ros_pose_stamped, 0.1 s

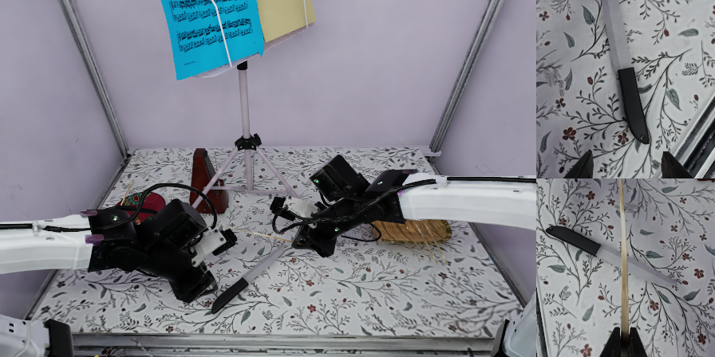R 231 -42 131, 16 57 -80, 95 -30 -2, 4. L 161 150 100, 26 -38 -89, -82 -57 0, 51. Camera -177 8 663, 76 2 -65, 2 -100 -2
right_pose: {position: {x: 0.2315, y: -0.0422, z: 0.1305}, orientation: {x: -0.767, y: -0.560, z: -0.247, w: 0.193}}
right_gripper: {position: 0.0043}
left_pose: {position: {x: 0.1613, y: 0.1498, z: 0.1005}, orientation: {x: 0.861, y: -0.450, z: 0.209, w: 0.109}}
left_gripper: {position: 0.0510}

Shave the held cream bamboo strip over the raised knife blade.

right_pose: {position: {x: 0.2450, y: -0.0460, z: 0.1335}, orientation: {x: -0.786, y: -0.524, z: -0.269, w: 0.187}}
right_gripper: {position: 0.0000}
left_pose: {position: {x: 0.1718, y: 0.1265, z: 0.0658}, orientation: {x: 0.894, y: -0.368, z: 0.237, w: 0.099}}
left_gripper: {position: 0.0516}
